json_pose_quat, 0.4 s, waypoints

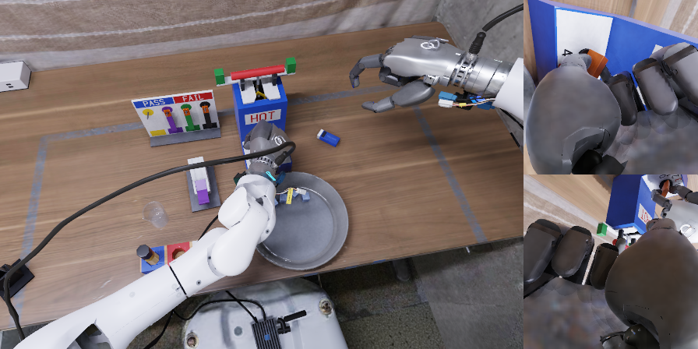R 553 -265 260, 11 60 -80, -94 -19 -27, 35, tips -14 -145 236, -10 -185 235, 4 -143 136, 26 -145 127, 36 -153 115. L 588 -88 61, 51 25 -83, 82 -44 37, 14, tips -44 158 221, -44 180 222, -16 144 127, 5 147 123, 21 152 116. Camera 171 6 763, 45 -9 -89, -20 -98 0
{"right": {"position": [0.553, -0.265, 0.260], "rotation": [0.286, -0.757, 0.570, 0.143], "gripper": 0.035, "thumb": [-0.014, -0.145, 0.236], "index": [-0.010, -0.185, 0.235], "middle": [0.004, -0.143, 0.136], "ring": [0.026, -0.145, 0.127], "little": [0.036, -0.153, 0.115]}, "left": {"position": [0.588, -0.088, 0.061], "rotation": [0.038, 0.797, 0.526, 0.293], "gripper": 0.014, "thumb": [-0.044, 0.158, 0.221], "index": [-0.044, 0.180, 0.222], "middle": [-0.016, 0.144, 0.127], "ring": [0.005, 0.147, 0.123], "little": [0.021, 0.152, 0.116]}}

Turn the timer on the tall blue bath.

{"right": {"rotation": [0.286, -0.757, 0.570, 0.144], "gripper": 0.038, "thumb": [-0.014, -0.146, 0.236], "index": [-0.009, -0.184, 0.235]}, "left": {"position": [0.585, -0.086, 0.062], "rotation": [0.106, 0.899, 0.317, 0.282], "gripper": 0.006, "index": [-0.044, 0.179, 0.222]}}
